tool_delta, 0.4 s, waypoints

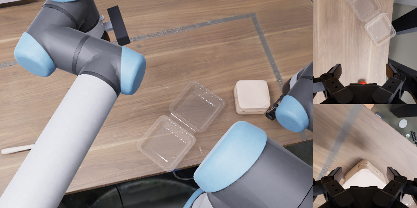R 355 1049 478, -13 98 12, -69 0 -73, 85. L -118 837 465, 16 98 -9, 28 -13 -95, 85. Camera 1138, 0 91 42, 100 0 0

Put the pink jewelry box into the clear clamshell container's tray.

R500500500500500500500 L668451585490509553500
